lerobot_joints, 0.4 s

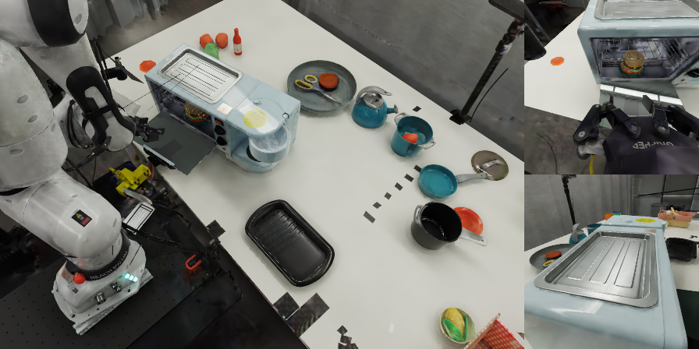R joints 17 11 36 -159 -126 136 -18, 306 292 105, 72 14 -68, 20 -98 0, 67. Camera 78 -449 971, 35 38 -86, 74 -68 0
{"j1.pos": 16.9, "j2.pos": 11.0, "j3.pos": 36.0, "j4.pos": -158.6, "j5.pos": -126.2, "j6.pos": 135.6, "j7.pos": -18.2, "grip.pos": 76}

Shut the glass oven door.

{"j1.pos": 18.9, "j2.pos": 9.7, "j3.pos": 39.2, "j4.pos": -158.0, "j5.pos": -107.5, "j6.pos": 150.9, "j7.pos": -30.9, "grip.pos": 8}
